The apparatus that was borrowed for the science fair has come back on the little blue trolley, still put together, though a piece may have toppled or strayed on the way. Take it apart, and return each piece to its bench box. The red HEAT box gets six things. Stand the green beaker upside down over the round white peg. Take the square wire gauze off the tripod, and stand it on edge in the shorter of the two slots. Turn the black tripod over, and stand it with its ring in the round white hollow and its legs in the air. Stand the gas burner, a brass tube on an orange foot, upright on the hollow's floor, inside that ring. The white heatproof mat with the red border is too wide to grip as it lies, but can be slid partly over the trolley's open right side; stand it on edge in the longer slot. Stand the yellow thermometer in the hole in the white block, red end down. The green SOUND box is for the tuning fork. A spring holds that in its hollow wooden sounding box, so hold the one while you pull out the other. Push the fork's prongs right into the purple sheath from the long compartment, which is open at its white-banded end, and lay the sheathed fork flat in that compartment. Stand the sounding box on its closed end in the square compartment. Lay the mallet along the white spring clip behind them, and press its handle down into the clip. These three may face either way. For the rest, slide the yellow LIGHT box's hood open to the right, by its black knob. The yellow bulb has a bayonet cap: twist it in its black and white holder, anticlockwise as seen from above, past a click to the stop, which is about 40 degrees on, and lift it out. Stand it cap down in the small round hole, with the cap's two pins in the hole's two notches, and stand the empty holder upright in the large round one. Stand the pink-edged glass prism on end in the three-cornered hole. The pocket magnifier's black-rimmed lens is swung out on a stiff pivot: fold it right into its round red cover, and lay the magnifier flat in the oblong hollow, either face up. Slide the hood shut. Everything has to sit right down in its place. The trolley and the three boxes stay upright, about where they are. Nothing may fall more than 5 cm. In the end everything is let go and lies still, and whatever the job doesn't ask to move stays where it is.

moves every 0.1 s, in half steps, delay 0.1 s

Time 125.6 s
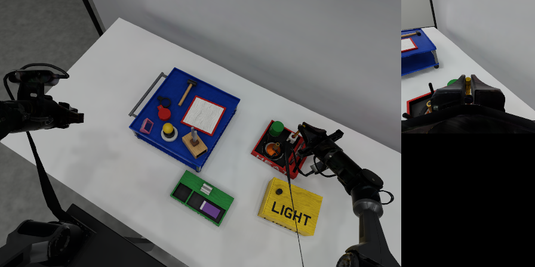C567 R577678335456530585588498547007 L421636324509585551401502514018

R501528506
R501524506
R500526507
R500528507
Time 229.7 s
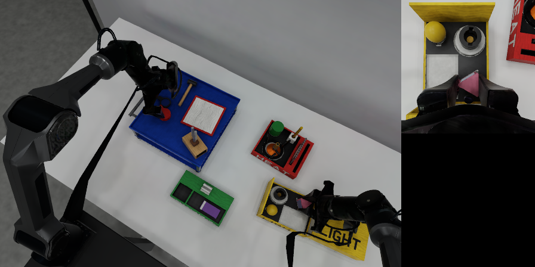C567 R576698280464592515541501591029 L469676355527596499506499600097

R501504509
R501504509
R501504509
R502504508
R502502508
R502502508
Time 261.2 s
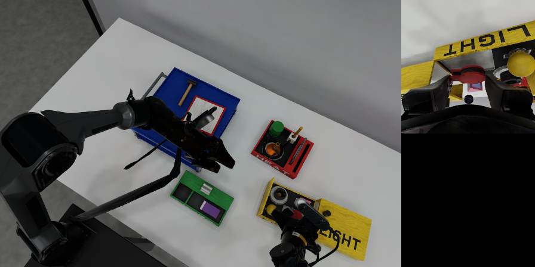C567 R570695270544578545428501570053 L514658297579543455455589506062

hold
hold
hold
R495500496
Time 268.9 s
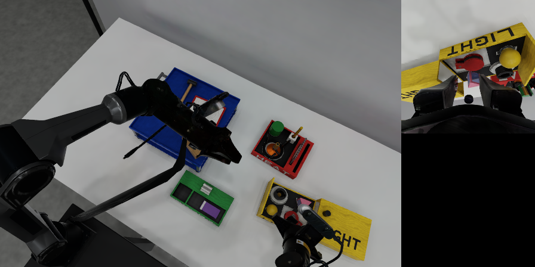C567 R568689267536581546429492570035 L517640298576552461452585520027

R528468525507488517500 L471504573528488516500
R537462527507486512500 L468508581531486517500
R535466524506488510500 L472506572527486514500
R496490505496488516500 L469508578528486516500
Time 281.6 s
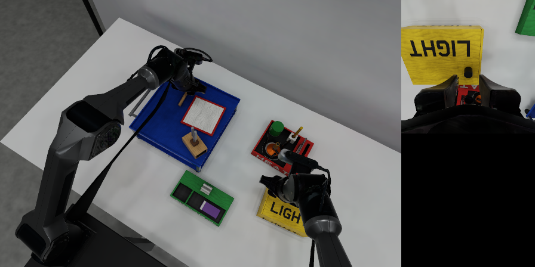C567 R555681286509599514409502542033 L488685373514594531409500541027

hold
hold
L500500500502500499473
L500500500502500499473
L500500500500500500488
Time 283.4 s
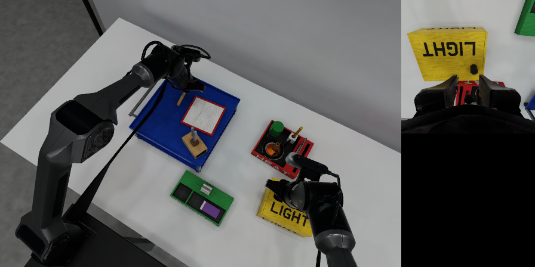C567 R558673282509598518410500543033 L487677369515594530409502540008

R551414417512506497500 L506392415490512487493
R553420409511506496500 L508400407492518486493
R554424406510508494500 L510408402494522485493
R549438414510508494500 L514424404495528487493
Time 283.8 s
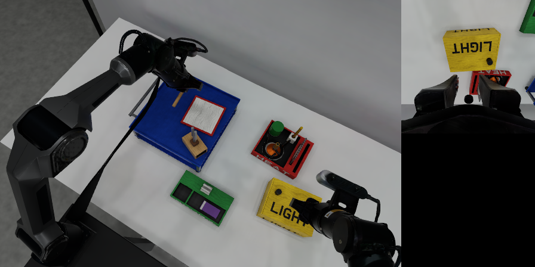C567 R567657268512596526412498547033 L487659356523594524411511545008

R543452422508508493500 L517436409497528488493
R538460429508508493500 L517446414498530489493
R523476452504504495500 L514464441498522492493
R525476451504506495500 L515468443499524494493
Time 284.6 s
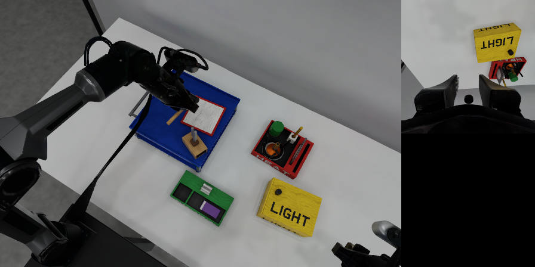C567 R579643247522591536418498557033 L490645334538591514427520566008

R528476444505510493500 L518480443503528494493
R536472430507514492500 L520480435503534494493
R525480451503510494500 L517482453503524494493
R524482449503510494500 L518486455505526493493
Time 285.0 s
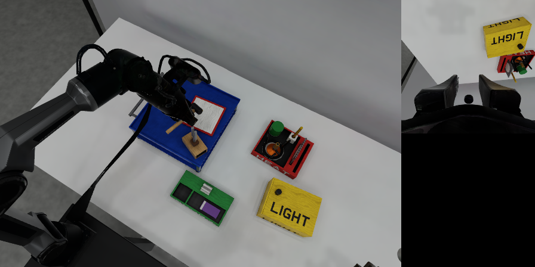C567 R584638238529588538422498563033 L492642325542590509438521575008

R526478441504514491500 L519490449505528493493
R530474432506516490500 L523488445507532492493
R519482454503510494500 L530492441510538489493
R509494476 L533494437513544490493
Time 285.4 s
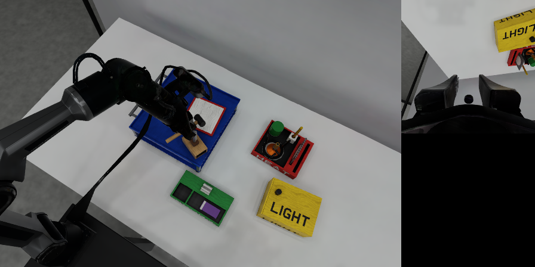C567 R588634229537584539428499569033 L493642317545589504450522584008

R500502493 L536504435513548490493
R499504498 L539510436516550491493
R499504498 L540520442516550491493
L542526445516550491493
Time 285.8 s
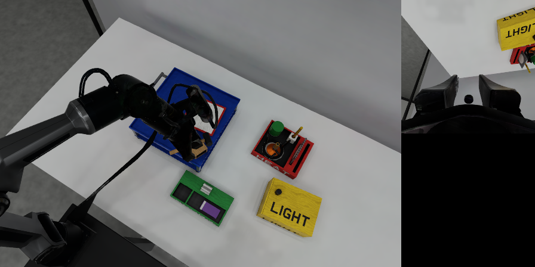C567 R589633227538584539428500570033 L498645307548588497474518595008

L543536450517548493493
L544548452516548495493
L544564456515546498493
L541572460514546501493
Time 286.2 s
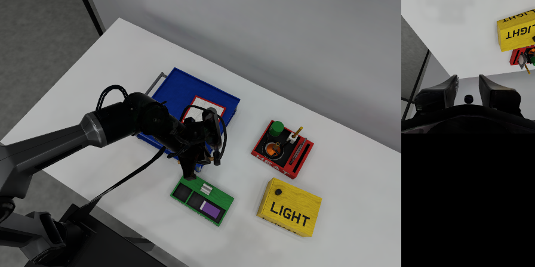C567 R589634227537584539428500569033 L503651299549587491501510600008

L532554472510534501493
L529556474510530501493
L530564476510530501493
L530568476511530503493
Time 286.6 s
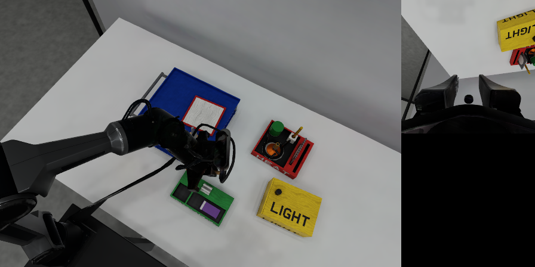C567 R589634227537584539428500569033 L507660294545588487521504598008

L525576476507530505493
L522580478508528507493
L520586479508528507493
L516560484506520503493
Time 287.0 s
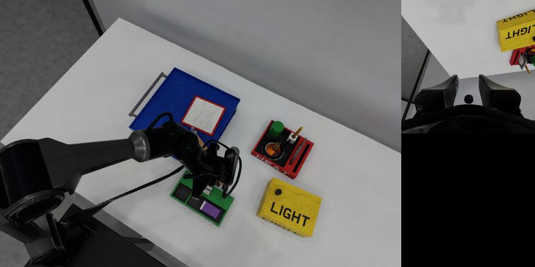C567 R589634227537584539428500569033 L511673291540590484536501593008

L513558486505518504493
L510558489505514504493
L510560489503514505493
L510554489503512505493
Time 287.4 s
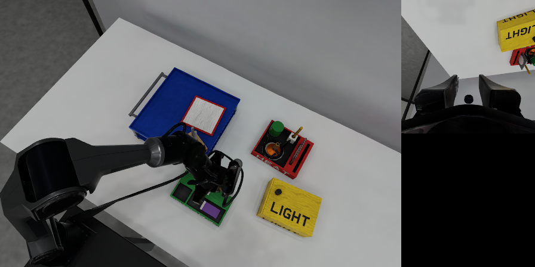C567 R589634227537584539428500569033 L511683289535592483544500590008

L508544491502512503493
L510526494503508501493
L510522497503506501493
L510520497
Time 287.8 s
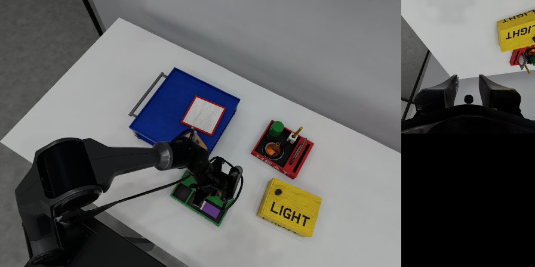C567 R589634227537584539428500569033 L511689288532593482548500588008

L510522497503506501493
L510520497503506501493
L509520495500506500493
L510520497502506499493
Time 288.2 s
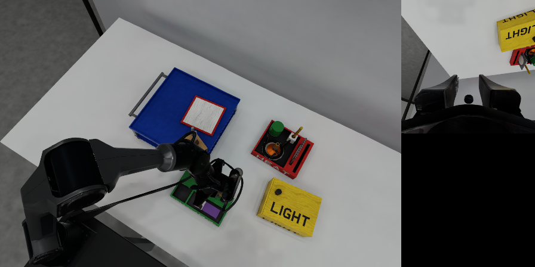C567 R589634227537584539428500569033 L511692287531593482548501587008

L510518497502506499493
L511512498
L510506497
L510504497
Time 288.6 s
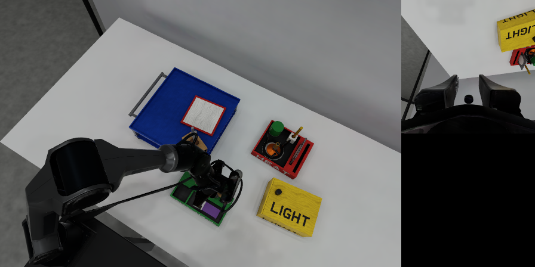C567 R589634227537584539428500569033 L511695287530594482550500587008

L510502497
L510502497
L510500497
L509500499
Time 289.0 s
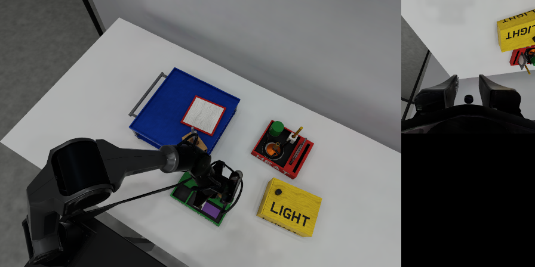C567 R589634227537584539428500569033 L512695287530594482551500586008

L504500500
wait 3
L498504501
L497508499503502501493
L497514499
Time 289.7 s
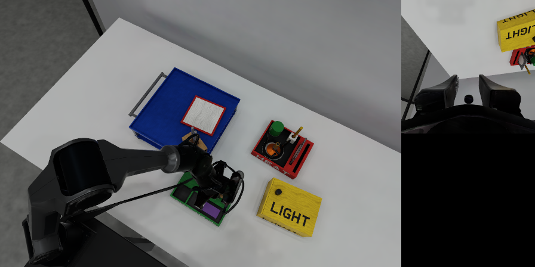C567 R589634227537584539428500569033 L513695287531593482551500586008

L497520499
L495524499
L495526499
L494518497
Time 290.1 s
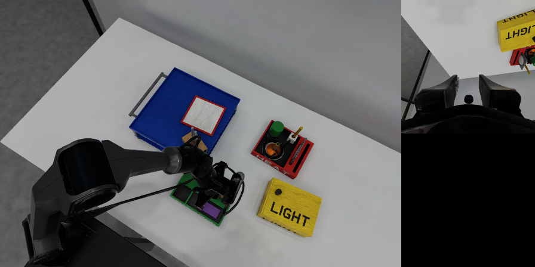C567 R589634227537584539428500569033 L513697287531594483552498586008

L492522498
L489528497
L490526499
L487528498
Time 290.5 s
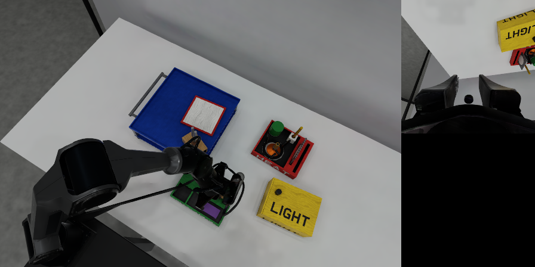C567 R589634227537584539428500569033 L513698287532593482551499586008

L485530497
L485524497
L486518499
L486516499
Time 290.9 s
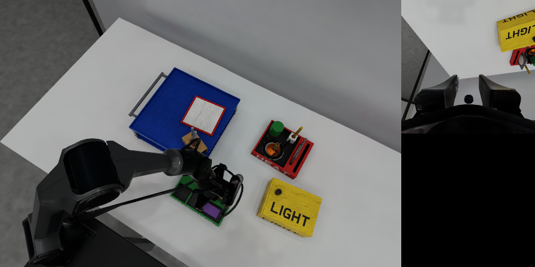C567 R589634227537584539428500569033 L513700287532593483552498585008

L486516499
L486516499
L486516499
L486516499
L486516499
L486516499
L486516499
L486516499
L486516499499500503514
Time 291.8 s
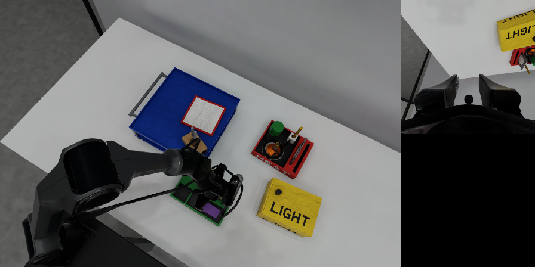C567 R589634227537584539428500569033 L513700287532593483552498585008

L486516499499500503509
L486514499499500503505
L490508499
L490508499
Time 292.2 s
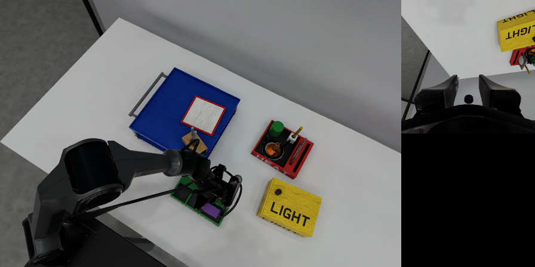C567 R589634227537584539428500569033 L513701286532593483552498585017

L491508501
R487504517500490500529 L491478508501498502500
R472510535501480502529 L490450515500496500500
R466512545501474502515 L492432518
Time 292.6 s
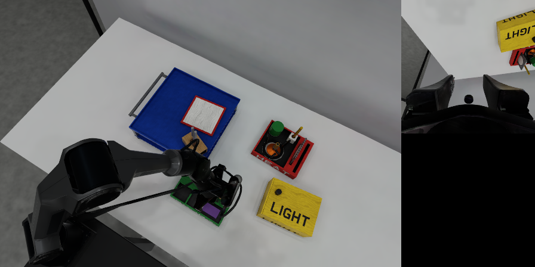C567 R588634228536585539427500568053 L512701287532593483552498585017

R460514551503470501500 L481416518501494497500
R455516554504468502500 L469410514501492497500
R452516553504466502500 L460412511501490497500
R449516555504466502500 L453414511501486497500
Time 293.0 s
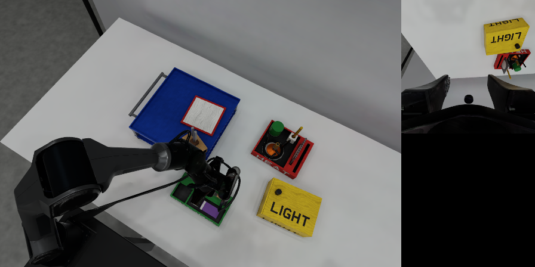C567 R582636236528585545417498555061 L510689289534593486549495587017

R447516556504466502500 L451416515501484495500
R447516556504468502500 L452416517503482494500
R444516556504468502500 L449420520502476492500
R443514557505466501500 L444422523502472492500
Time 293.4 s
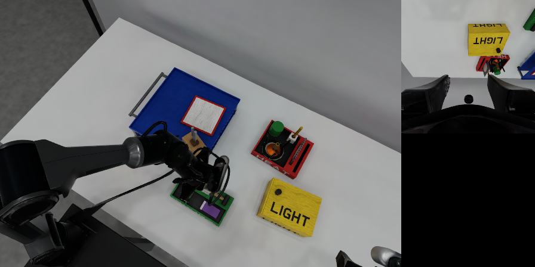C567 R573638245517584551408495538061 L503676292539592491540492591017

R443512557505466501500 L442426524500472493500
R440512560505466501500 L441432525500470493500
R438510564507466500500 L439436526500468493500
R439504563509468499500 L441442523501468495500
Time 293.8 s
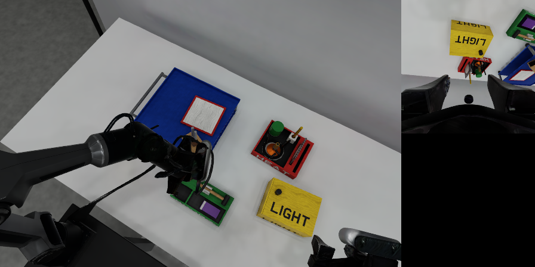C567 R564641253505584554402493520061 L495665296545589498524490596017

R439502563509468499500 L441448523500470496500
R438504564509470499500 L441452523500470496500
R436506565509470499500 L439456522500468496500
R455502547509478499500 L455468515499478498500
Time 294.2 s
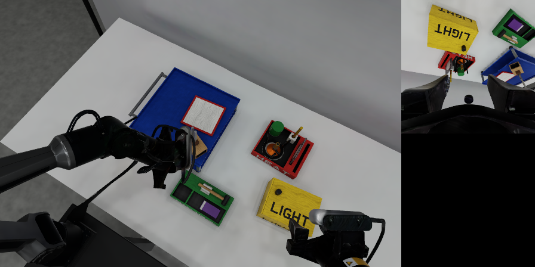C567 R554643263494582556400491501061 L486657300547588507507488599017

R454502548509480499500 L457472513499478498500
R448504554509478499500 L451470515498474497500
R439506563509474499500 L443466517500470496500
R454504548509480499500 L456474512501478497500
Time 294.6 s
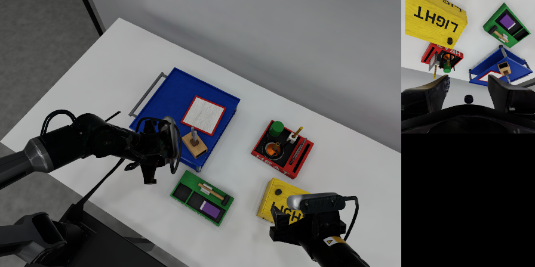C567 R546645271486581558401491488061 L479653303548587513493489599017

R454506548509482499500 L458476511501478497500
R448508554509482499500 L451476512498474497500
R441512562509480499500 L445472513498470497500
R453506546509484499500 L458478511499476498500
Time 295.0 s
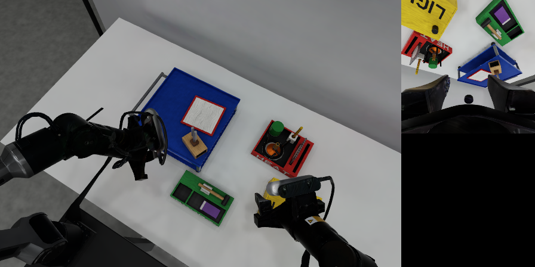C567 R538648279479579558403491477061 L472649306548586520479489597017

R454510545509484499500 L458480511499476498500
R449514551509484499500 L453480511498474497500
R442518559509482499500 L447478512500470496500
R453512543508486498500 L458482508501478497500
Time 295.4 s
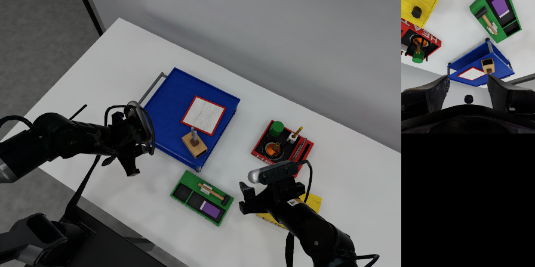C567 R530651287473577558406492467061 L466646308546585526465490593017

R453514543508488498500 L458482508499476498500
R449518548508488498500 L454482508499474498500
R443526557508486498500 L446480511498468497500
R455518542506488499500 L457484506499476498500
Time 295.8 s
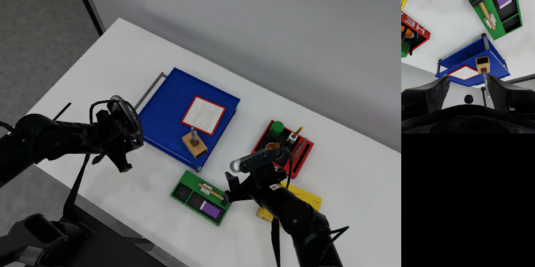C567 R522656295469576558409494460061 L460644310543584532452491588017

R456520540508488498500 L459486505499476498500
R452526544509488499500 L456486507499474498500
R445532553511488498500 L449484509500470496500
R455524538508492498500 L460486507501476497500
